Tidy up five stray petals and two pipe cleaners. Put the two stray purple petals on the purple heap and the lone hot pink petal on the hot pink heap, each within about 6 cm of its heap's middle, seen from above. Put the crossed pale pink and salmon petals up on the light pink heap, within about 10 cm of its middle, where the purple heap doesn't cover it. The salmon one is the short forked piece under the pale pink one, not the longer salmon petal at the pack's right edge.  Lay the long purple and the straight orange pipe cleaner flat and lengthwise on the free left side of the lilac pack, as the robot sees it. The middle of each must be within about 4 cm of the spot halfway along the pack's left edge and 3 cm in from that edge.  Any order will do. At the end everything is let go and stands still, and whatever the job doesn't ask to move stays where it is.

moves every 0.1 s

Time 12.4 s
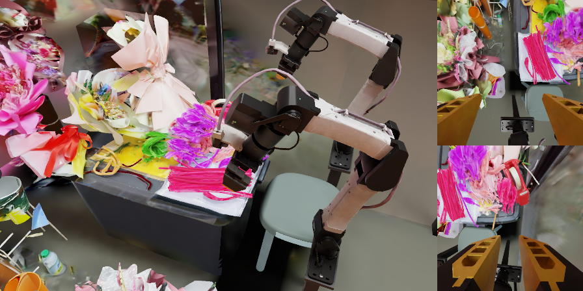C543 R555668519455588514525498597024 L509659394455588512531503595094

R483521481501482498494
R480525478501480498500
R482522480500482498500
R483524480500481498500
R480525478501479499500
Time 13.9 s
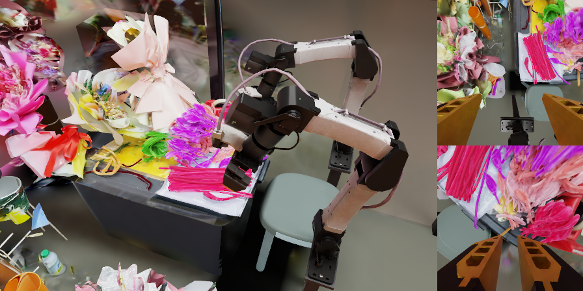C543 R529697498462592490455491589021 L509659394455588512531503595094

R483518480501480499500
R482516480501481500500
R477515479501480501500
R478511480500482502500
R479512482500484502500
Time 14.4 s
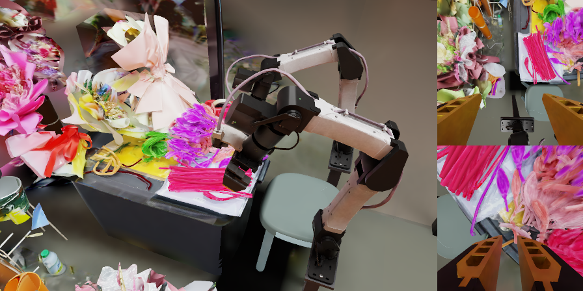C543 R523708491470594484436493577021 L509659394455588512531503595094

R479510483500486504500
R479510483500487504500
R483510484499488502500
R485505487499490503500
R485502489499493504500
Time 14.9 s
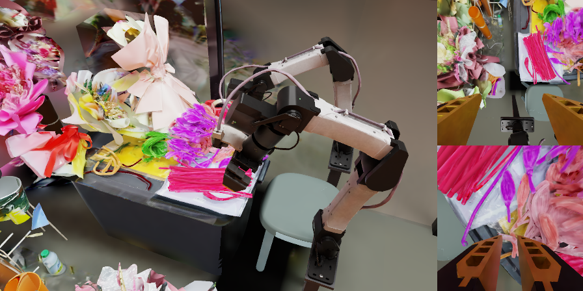C543 R519715487472594482428492569021 L509659394455588512531503595094

R487501489499494504500
R489502490499495503500
R491503491498496502500
R492504491498496502500
R492504491498496502500
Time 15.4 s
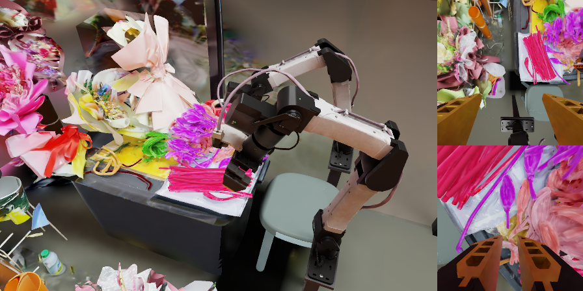C543 R517717485471594481426491567021 L509659394455588512531503595094

R493504491498496502500
R495503492498497501500
R497501493498497501500
R498501493498497500500
R498500494498497501500
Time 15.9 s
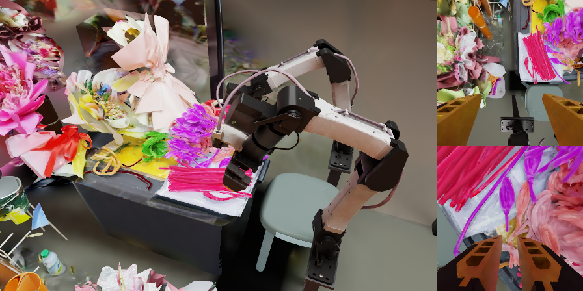C543 R515718485471594481426490567021 L509659394455588512531503595094

R498500494498497501500
R498500495
R499500496
R499500498
hold
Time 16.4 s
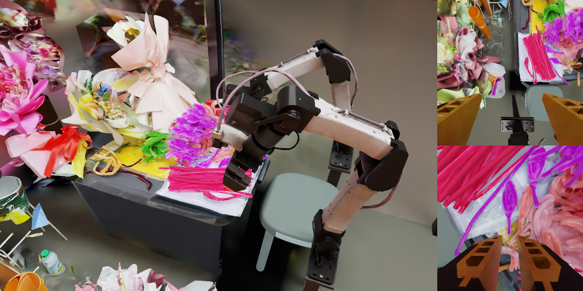C543 R515718483471593479424491565021 L509659394455588512531503595094

hold
hold
R497507496
R496515492501500500500
R499515493
R504517497501501497500
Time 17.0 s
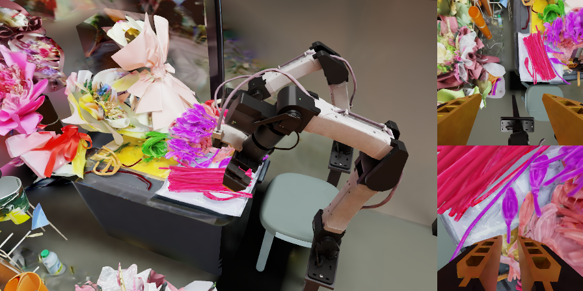C543 R512721480469592478423489563021 L509659394455588512531503595094

R504517500501502497500
R504514501501502497500
R505515501501502497500
R504514502501502498500
R505515503501503497500
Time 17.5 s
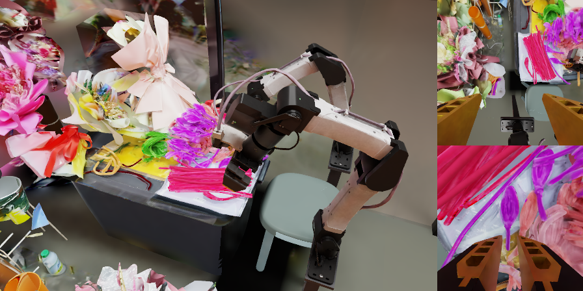C543 R512725480469592478423489562021 L509659394455588512531503595094

R506512503501503497500
R505511503501503497500
R504511503501503498500
R504514503501502497500
R505513503501502497500
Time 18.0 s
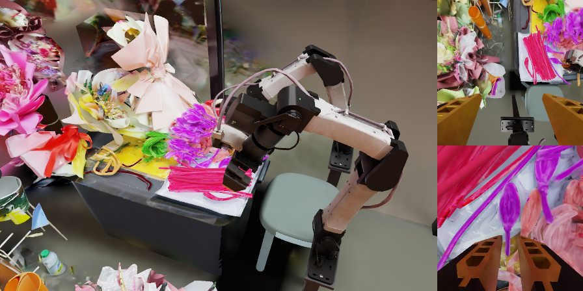C543 R511728480469593478423490562021 L509659394455588512531503595094

R506510503501502497500
R505506503501503498500
R505505503501503498500
R505505503501502498500
R506505503501502498500
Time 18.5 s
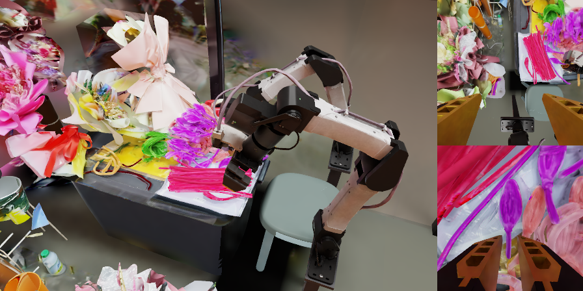C543 R512729480470593478423490562021 L509659394455588512531503595094

R504504503501502498500
R502502502
R501500502
hold
hold
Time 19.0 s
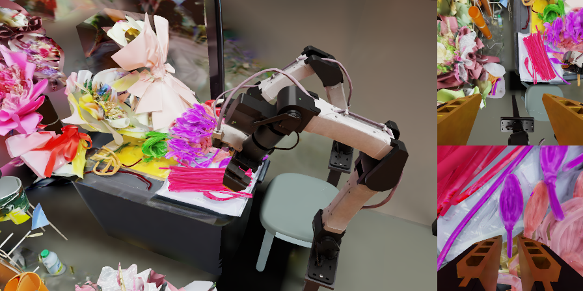C543 R513730480471593479423491564021 L509659394455588512531503595094

hold
hold
R500500500500500500479
R500500500500500500479
R500500500500500500494
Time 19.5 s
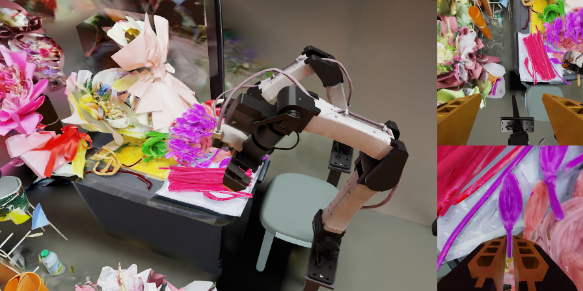C543 R513730480471593479424491564006 L509659394455588512531503595094

R500500500500500500494
R500500500500500500494
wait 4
R498489500500500503494
R496479500500500506494
R495467500500500505494
R495455500500500504494
R489437501500504507494
R483422502500508512494
R482424502500514514494
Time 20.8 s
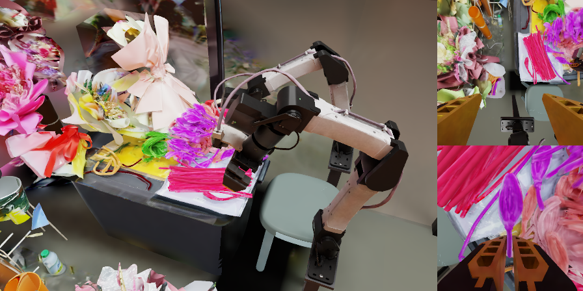C543 R514716481472594481426492567006 L509659394455588512531503595094

R483433501499519515494
R487447500498522513494
R489455500498523511494
R488457502498525511494
R487456502498525512494
